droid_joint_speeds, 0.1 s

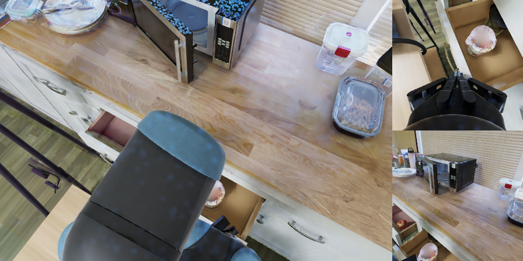R joints -266 -67 147 -152 -78 -157, 203 -239 -84, 19 32 -93, 93 -37 7, 1. Camera 81 -239 879, 39 23 -89, 51 -86 0

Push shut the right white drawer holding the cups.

[0.03, 0.08, -0.02, -0.04, 0.18, 0.28, 1.00]
